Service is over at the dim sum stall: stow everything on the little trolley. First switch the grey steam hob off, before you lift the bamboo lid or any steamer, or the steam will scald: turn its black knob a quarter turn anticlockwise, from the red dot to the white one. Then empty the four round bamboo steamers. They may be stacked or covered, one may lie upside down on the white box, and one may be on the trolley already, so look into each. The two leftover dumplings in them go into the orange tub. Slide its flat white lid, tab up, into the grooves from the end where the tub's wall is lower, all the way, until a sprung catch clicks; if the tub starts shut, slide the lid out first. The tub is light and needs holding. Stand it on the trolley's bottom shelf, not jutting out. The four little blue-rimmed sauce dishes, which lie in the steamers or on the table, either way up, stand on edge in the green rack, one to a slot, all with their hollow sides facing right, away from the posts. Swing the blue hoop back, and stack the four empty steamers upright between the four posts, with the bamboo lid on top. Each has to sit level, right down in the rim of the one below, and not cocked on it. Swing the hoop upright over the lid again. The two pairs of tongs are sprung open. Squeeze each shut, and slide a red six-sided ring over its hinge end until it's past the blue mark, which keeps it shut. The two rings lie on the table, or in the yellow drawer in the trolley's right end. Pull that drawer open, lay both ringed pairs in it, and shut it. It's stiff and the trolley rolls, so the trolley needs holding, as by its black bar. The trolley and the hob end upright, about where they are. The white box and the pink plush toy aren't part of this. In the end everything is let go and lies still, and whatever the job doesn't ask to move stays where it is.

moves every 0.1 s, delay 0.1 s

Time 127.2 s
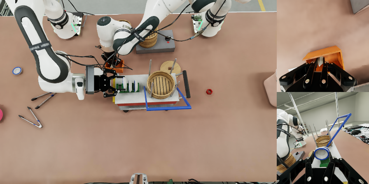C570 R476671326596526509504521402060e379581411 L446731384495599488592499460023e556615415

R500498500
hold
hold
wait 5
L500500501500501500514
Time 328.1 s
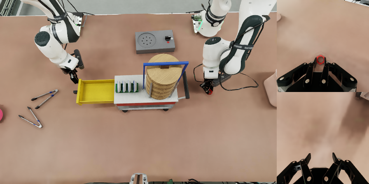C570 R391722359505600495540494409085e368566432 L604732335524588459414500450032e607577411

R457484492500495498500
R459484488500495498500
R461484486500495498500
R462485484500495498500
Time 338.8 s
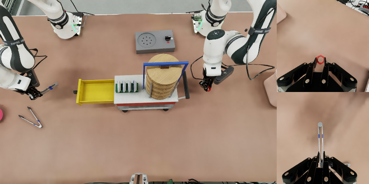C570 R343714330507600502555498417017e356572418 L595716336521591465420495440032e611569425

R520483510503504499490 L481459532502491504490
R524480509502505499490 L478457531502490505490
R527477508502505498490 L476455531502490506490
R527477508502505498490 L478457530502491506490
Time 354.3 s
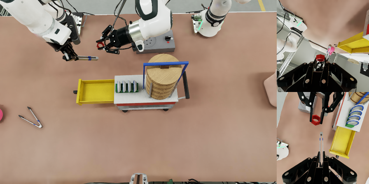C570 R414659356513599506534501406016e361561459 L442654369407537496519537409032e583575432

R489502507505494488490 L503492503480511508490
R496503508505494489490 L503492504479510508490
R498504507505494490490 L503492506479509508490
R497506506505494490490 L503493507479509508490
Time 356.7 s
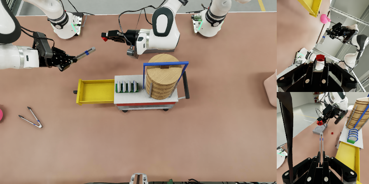C570 R413662357563567539551503414016e360564437 L448652383402509519485409462032e586574430

R510500507503496490490 L504505502477500511490
R514499511503496491490 L503505501477500511490
R516498513501497494490 L502505500479500509490
R517498514500498496490 L500505498483499508490
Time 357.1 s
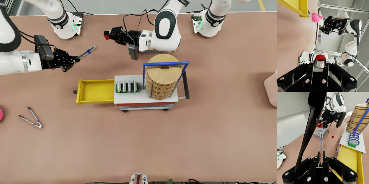C570 R417663358567560543553502415016e361565433 L451654386402504521493401487032e587574430

R513498512500498497490 L498504497489498506490
R510499513 L497503495495498505490
R508500513 L496503494498498503490
R507501513 L496503493500497503490
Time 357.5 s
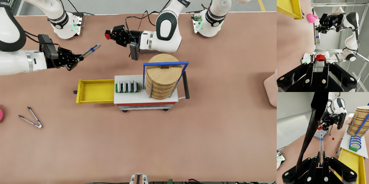C570 R421662360568558545555501416016e362565433 L452654387402502522497400499032e587574429

R506501513 L495503493500497502490
R506501513 L495502494500497502490
R507500512 L496503495
R506500512 L496502497
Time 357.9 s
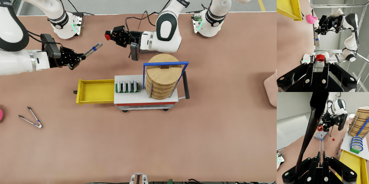C570 R424663361568558546555501417016e362565433 L452655386402501520499400500032e586574429

R504499511 L496501498
R501499511 L497499499
R500499510 L497498499
R499498509 L497498499
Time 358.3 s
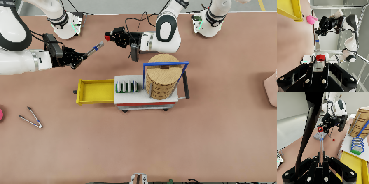C570 R425663362567557546556501417016e362565433 L451655385402501519499400500032e586575429

R499498509 L498499500
R499498509
R499498509
R499497507
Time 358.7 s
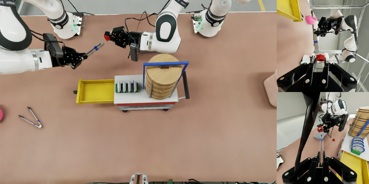C570 R425663363568557546555501417016e362565434 L451655385402500519500400500032e586575429

R499497504
R499498501
hold
R500502498
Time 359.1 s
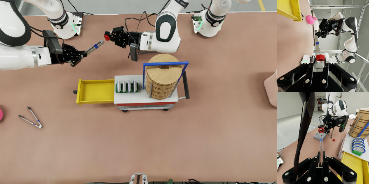C570 R425662365568558544554500416016e361564437 L451655385402500519500400500032e586575429

R500502498
R500502498
R500502498
R500502498
R500502498
R500502498
R500502498
R502500499501500499490
R503498501502500497490
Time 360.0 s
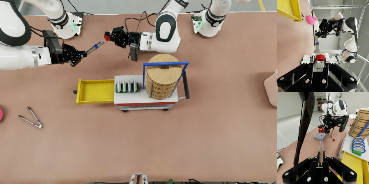C570 R425662365568558544554500416016e361564437 L451655385402501519499400500032e585575429

R505497503502500496490
R505496505503499496490
R504496506502498496490
R504497507501498497490
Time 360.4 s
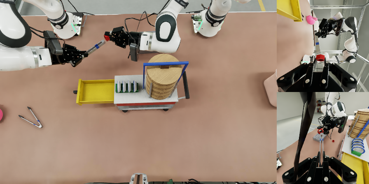C570 R427662365570555545553501415016e362564437 L451655385402501519499400500032e585575429

R504497506
R504497507
R504498507
R504499507
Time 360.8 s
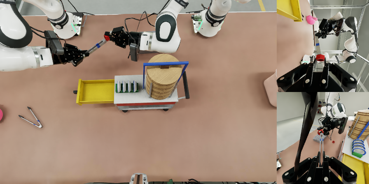C570 R428662365571554545553501415016e362564436 L451655385402501519499400500032e585575429

R504500507
R505500508
R505500508
R505500507
R505499507
R505499507
R505499507
R505499507
R505498506
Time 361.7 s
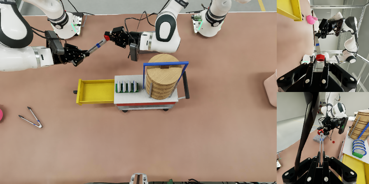C570 R428662366571554545554500416016e362564436 L451655386402501519499400500032e585575429

R504497506 L500499498
R504497506 L500498498
R504497506 L500498498
R504497506 L500498498
R504497505 L500498498
R504497505 L500498498
R502497504 L500498498
R500497502501499498490 L500498498
R497497501 L500498498
R495497499502500497490 L500498498
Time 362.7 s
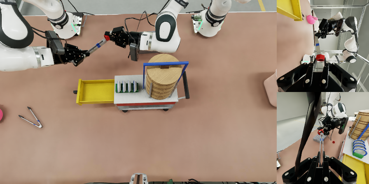C570 R428663366571554545554500416016e362564436 L451655386402501519499400499032e585575429

R495498500504500496490 L500498498
R496498500505500495490 L500498498
R497498500504499495490 L500499498
R497498500503499497490
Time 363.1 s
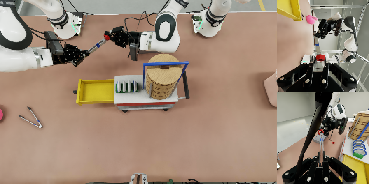C570 R428663366573551545553500415016e362565436 L450655386402501519499400500032e585575429

R497498499502499498490 L501501498
R497497499
R497496499
R497497499
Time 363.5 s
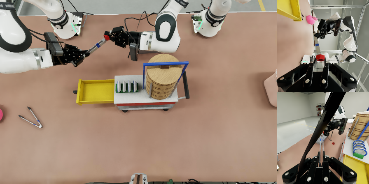C570 R428663367574549546553500415016e362565435 L450655385402501519499400500032e586575429

R497499496
R496501493 L500502503
R496502494 L500502504
R497502495 L500502504
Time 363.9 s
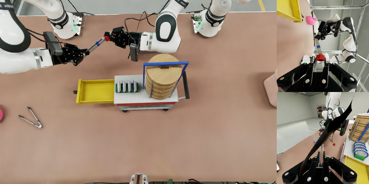C570 R428662367574548547554500416016e362565434 L451654384402501518499400500032e586575429

R498502497 L500502504
R499502499 L500502504
L500502504
L500502504
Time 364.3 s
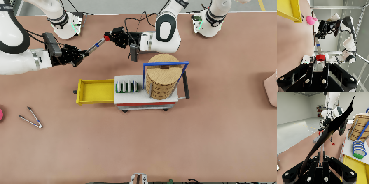C570 R427662366574548547553500415016e362565434 L451654384402501518499400500032e586575429

R498501501 L500502503
R498501501 L501501502
R498501501
R498501501
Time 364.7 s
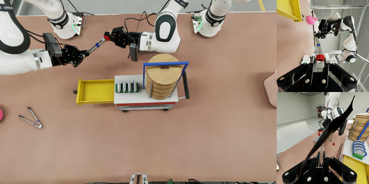C570 R428662366574548547553500416016e362565433 L450655385402501519499400500032e585575429

R498501501
R498501501
hold
hold
hold
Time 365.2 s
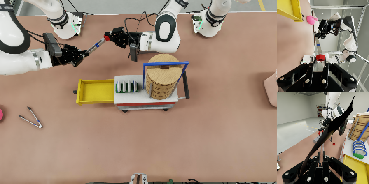C570 R427663366574548547554500416016e362565433 L450655385402501519499400500032e585575429

hold
R501499501
R501499502
R502499503
R503499504
R504499504
R505499505
R505499504500500500490
R505500504
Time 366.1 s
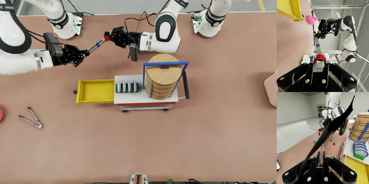C570 R428663366573548548555500416016e362565433 L450655385402501519499400499032e585575429

R504501504499500501490
R504503503
R503503503
R502503503
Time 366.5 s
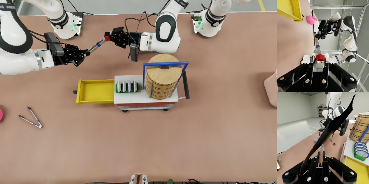C570 R428663367573548548555500417016e362565433 L451655385402501519499400499032e585575429

R502502502
R502502502
R502502502
R502502502
R502502502
R501502503
R500501503 L499499501
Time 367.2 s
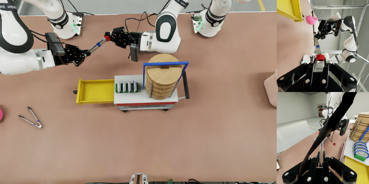C570 R429663367573549548555500417016e362565433 L451655385402501519499400499032e586575429

R500501503 L499499501
R499500503 L498499501
R499499502
R499498502
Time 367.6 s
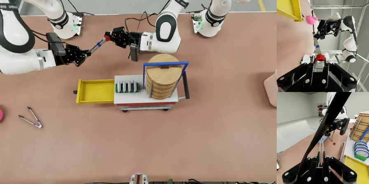C570 R429664367572550548555500417016e362565434 L451655385402501519499400500032e586575429

R499498501
R500498501
hold
hold
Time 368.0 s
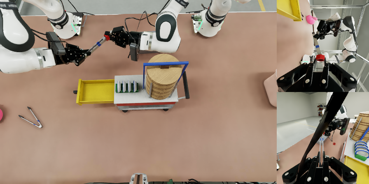C570 R429664368573550548555500416016e362565435 L451655385402500519500400500032e586575429

L500502499
L500502499
R500499500500501501490 L500502499
L500502499
R500497500498501503490 L500502499
R500496500497501505490 L500502499
R500494500496501507490 L500502499
R500493501495500508490 L499501499
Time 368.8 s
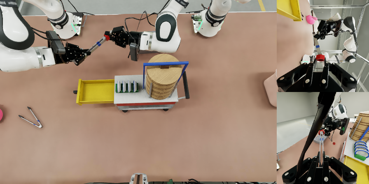C570 R429663368572552546554500416016e362564436 L451655386402500519499400500032e586575429

R501493501495500508490
R501494501495500508490
R500495501495500508490
R500495502495500508490
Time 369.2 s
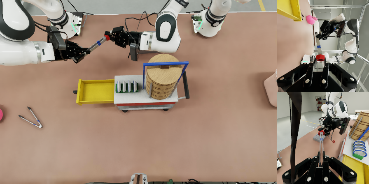C570 R429660367568559543554499416016e361563441 L451655385402501519499400500032e586575429

R500495502495500508490
R501495502495499508490
R501494502495499508490
R501494502495499508490
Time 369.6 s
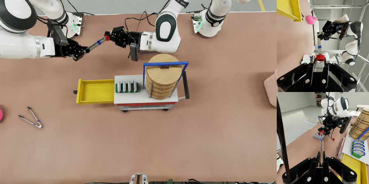C570 R429658368564566540554499416016e361562446 L451655385402501519499400500032e586575429

R501494502496500508490
R501494502496500507490
R502495502496500507490
R502496502497499506490
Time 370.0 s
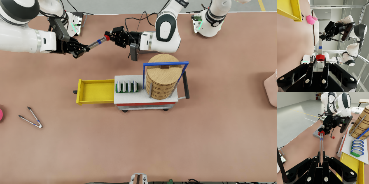C570 R430656368559572537554499416016e360562450 L451655385402501519499400500032e586575429

R502498502497499505490
R502499502498499504490
hold
hold
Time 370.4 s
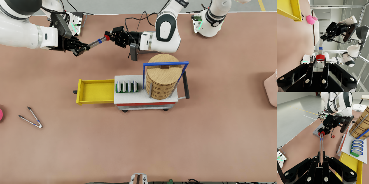C570 R430655369556575535554499416016e360561453 L451655385402501519499400500032e586575429

hold
hold
hold
hold
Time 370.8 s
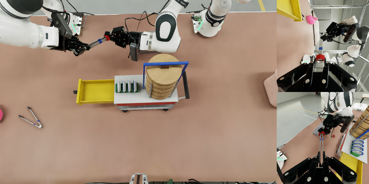C570 R430655369555576535554499416016e360561453 L451655386402501519499400500032e586575429

hold
hold
hold
hold
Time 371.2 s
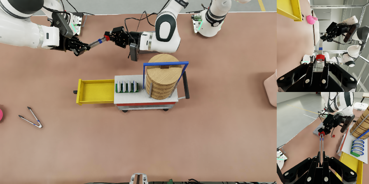C570 R430655369555576535554500416016e360561453 L451655385402501519499400500032e586575429

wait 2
R503499501
R506499503
R509499505499500501490
R511499506498500503490
R511500506495500507490
